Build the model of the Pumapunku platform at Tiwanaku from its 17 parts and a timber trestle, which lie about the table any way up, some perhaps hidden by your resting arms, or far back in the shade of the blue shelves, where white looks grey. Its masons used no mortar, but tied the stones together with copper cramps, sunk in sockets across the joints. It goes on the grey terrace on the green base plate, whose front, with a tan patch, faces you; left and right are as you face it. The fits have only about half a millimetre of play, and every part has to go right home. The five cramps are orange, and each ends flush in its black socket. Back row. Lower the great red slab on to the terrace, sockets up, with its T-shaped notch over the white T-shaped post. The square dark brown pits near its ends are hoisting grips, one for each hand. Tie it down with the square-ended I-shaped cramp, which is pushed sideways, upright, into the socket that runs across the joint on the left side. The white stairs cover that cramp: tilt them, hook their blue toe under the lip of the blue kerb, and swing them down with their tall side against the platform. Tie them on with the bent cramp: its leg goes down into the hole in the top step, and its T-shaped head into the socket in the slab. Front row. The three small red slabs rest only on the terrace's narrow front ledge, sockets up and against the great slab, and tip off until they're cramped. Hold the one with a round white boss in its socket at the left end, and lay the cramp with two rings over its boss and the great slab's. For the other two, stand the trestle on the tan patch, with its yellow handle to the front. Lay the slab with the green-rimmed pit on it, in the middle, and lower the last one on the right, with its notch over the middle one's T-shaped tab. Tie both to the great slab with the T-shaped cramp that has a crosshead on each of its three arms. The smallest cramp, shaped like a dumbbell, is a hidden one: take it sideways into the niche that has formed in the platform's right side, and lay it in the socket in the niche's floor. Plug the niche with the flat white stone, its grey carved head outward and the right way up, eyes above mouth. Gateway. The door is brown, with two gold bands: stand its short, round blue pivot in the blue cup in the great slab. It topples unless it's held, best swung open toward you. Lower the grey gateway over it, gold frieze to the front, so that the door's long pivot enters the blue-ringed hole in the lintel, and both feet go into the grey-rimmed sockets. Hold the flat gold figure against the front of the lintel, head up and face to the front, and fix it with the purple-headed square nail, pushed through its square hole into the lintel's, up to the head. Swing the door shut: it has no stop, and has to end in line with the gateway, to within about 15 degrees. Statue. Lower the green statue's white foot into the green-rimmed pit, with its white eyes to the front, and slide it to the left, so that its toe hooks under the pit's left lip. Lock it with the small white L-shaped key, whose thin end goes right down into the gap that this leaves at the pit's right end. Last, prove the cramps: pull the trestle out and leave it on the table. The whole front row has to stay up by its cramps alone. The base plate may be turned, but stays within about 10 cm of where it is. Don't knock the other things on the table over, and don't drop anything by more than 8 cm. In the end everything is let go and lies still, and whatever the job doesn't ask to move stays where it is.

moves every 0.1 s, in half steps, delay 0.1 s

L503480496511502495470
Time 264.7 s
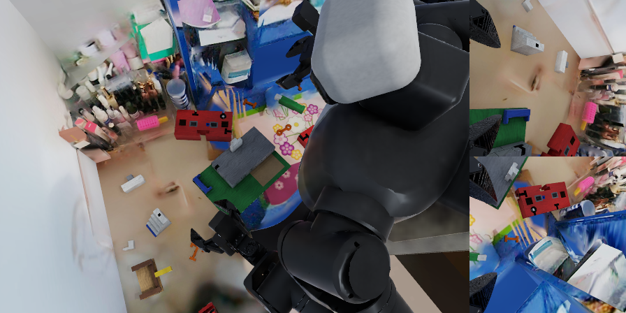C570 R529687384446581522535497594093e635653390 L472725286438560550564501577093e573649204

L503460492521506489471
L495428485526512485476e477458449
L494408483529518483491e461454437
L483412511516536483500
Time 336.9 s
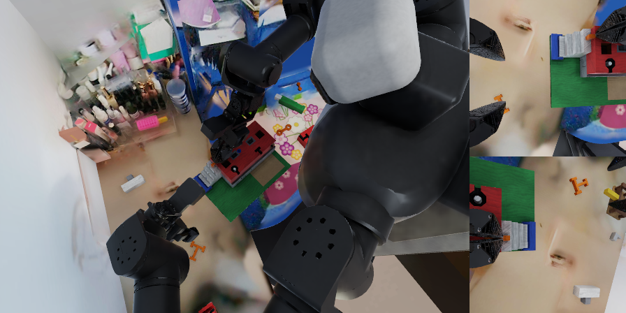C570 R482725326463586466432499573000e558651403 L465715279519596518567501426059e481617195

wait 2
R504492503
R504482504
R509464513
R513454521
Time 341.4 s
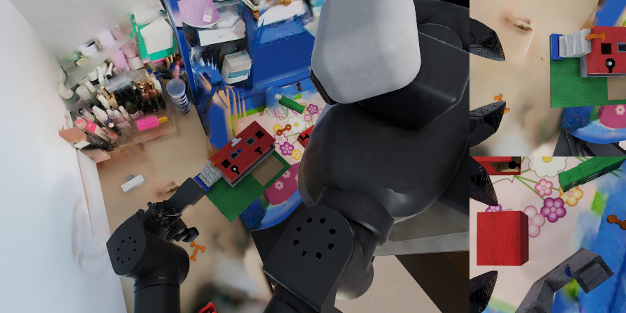C570 R593743379500600499579500562089e626606416 L465715279519596518567501426059e481617195

R501536502
R500526500
R500514500503500501460
R502504499501500502460
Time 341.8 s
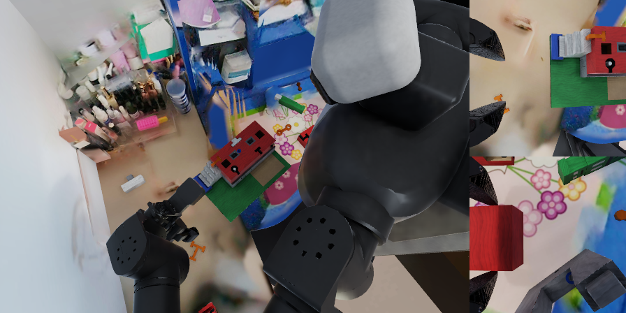C570 R592750380500600500579500562087e626612415 L465715279519596518567501426059e481617195

R504500496499500498460
R504500496499500498460
R501500497500500500460
R501500497498500501460
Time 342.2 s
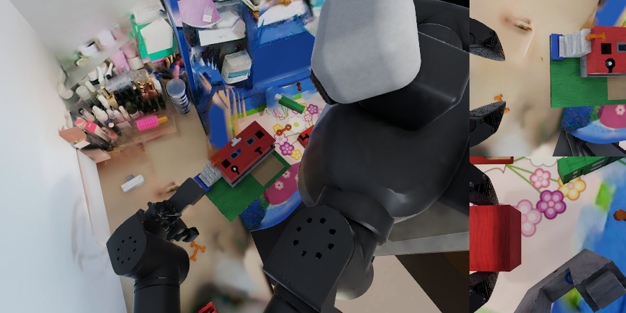C570 R593750380500600501579500562078e626613415 L465715279519596518567501426059e481617195

hold
hold
hold
hold
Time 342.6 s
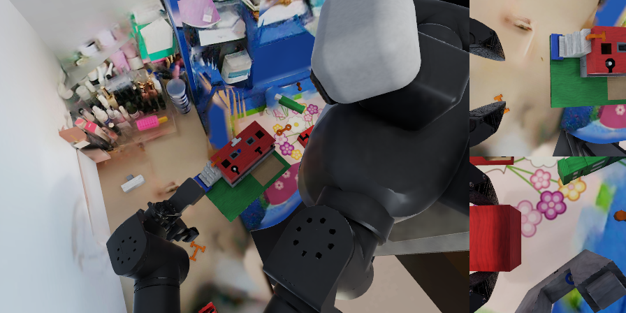C570 R593750380499600500579500562078e626612415 L465715279519596518567501426059e481617195

R502478499
R502454499
R483436488492506506490
R466426477484512513490
R440440465473522522490
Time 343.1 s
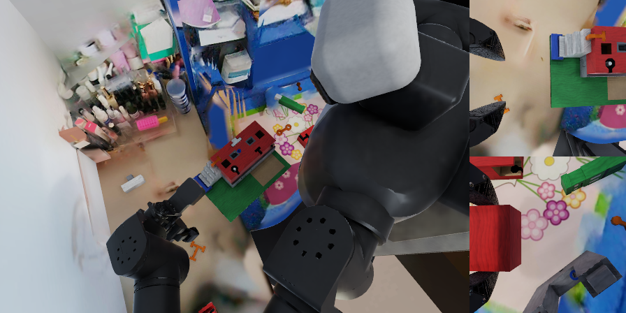C570 R591740377497600494581506559078e625604416 L465715279519596518567501426059e481617194

R419458456463530530490
R417464455462532531490 L512502510510498497494
R419464460465532529490 L522504518520496495494
R421462459463532528490 L535504520531494491495
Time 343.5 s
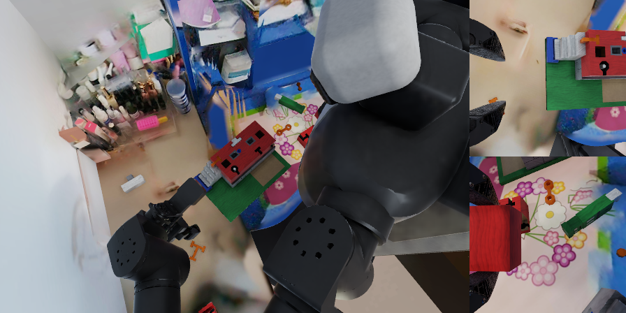C570 R576731366473592471587536534078e625596415 L466715282520595524567504426057e482616194

R424462455459532530490 L543502528539490489500
R424464460460532531490 L550502528542486486500
R427464458461530529490 L556502532546486484500
R427462458460532527490 L562502529547486483500
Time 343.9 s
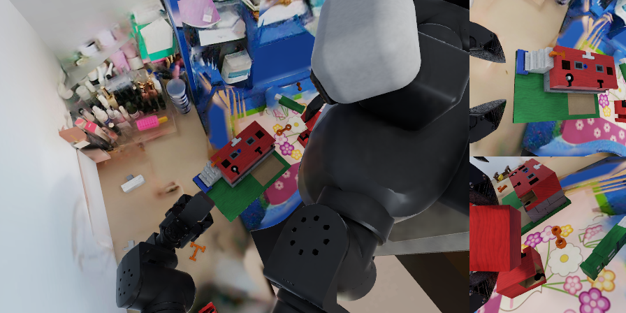C570 R559722356446571455580560498078e626601415 L476714291525580554573521435054e487614190

R426460459457532531490 L565504528547486483500
R427458458457532531490 L565502528547486483500
R430458459460532527490 L567500531547486483500
R430452455457532526490 L567496531546486481500
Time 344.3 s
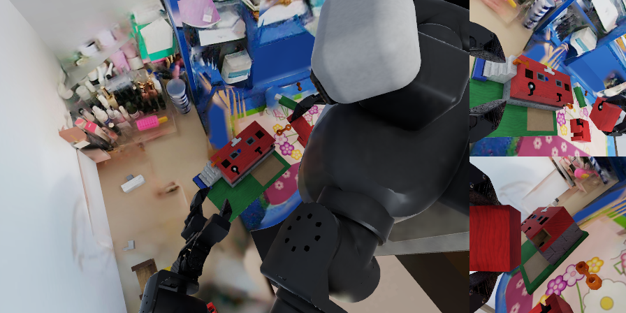C570 R543712347421541454560569459078e626615414 L488712299524551583582535455054e487618190

R429450453454532528490 L568494533546486479500
R430452455456532529490 L567494531546486479500
R431454456457532526490 L569492530546488481500
R434456457455530527490e501616435 L568490533546488481500e521614550
